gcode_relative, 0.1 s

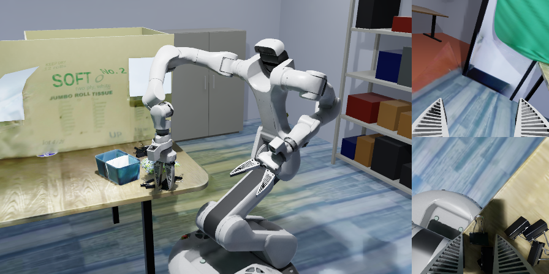R 319 -136 25, 0 0 -100, 44 -90 -1, 49. L 212 266 156, 93 2 -38, 14 -94 30, 119. Base. Camera 1108 1216 816, -56 -75 -34, -80 60 0

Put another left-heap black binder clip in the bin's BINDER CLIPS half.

T1 G91 G1 X0.5 Y0.4 Z-0.1 A-0.1 B-0.1 C0.1 S13.0
